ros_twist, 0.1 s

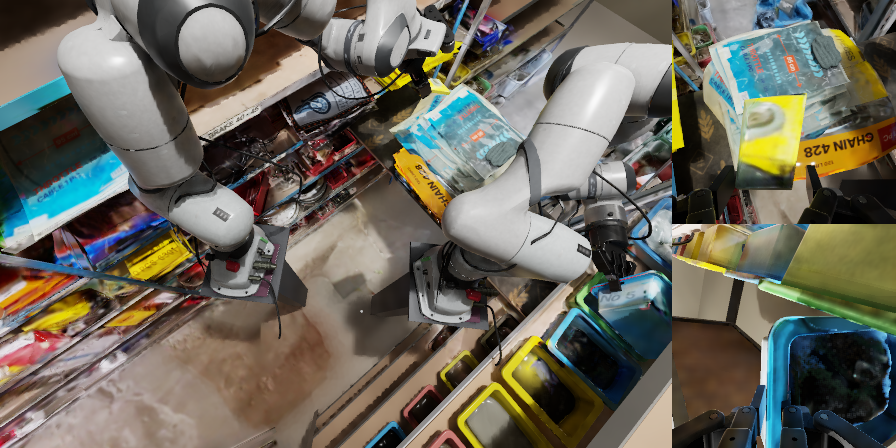R -20 -708 157, -99 11 10, -14 -96 -26, 17. L 478 -165 255, 21 -45 -87, -90 -43 0, 63. Camera -189 5 887, 33 3 -94, 12 -99 1

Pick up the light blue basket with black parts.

right_twist: {linear: {x: 0.022, y: -0.016, z: -0.011}, angular: {x: 0.49, y: 0.50, z: 0.05}}
right_gripper: {position: 0.000}
left_twist: {linear: {x: 0.000, y: 0.000, z: 0.000}, angular: {x: 0.00, y: 0.00, z: 0.00}}
left_gripper: {position: 0.023}
